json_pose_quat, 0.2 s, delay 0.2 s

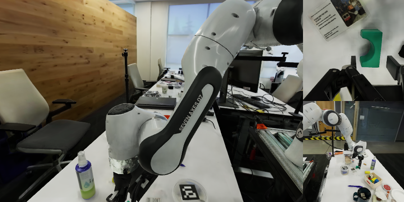R 613 262 37, -1 0 -100, 29 96 0, 54. Camera 451 578 523, 25 -91 -33, -96 -26 1
{"arm": {"position": [0.613, 0.262, 0.037], "rotation": [0.004, -0.148, -0.989, 0.002], "gripper": 0.054}}

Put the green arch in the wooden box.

{"arm": {"position": [0.611, 0.260, 0.037], "rotation": [-0.002, -0.147, -0.989, 0.004], "gripper": 0.010}}
